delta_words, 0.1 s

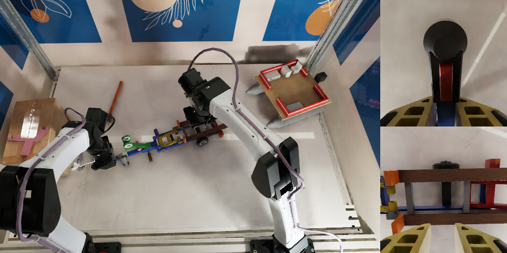R 32 769 440, -8 97 23, 94 -1 34, 20. L -281 863 331, 5 100 3, -37 -1 93, 14. Camera 905, 0 88 48, 100 0 0

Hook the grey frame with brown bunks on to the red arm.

R close 1 L right 12 up 5 near 7 tipnear 1 ccw 1 close 2
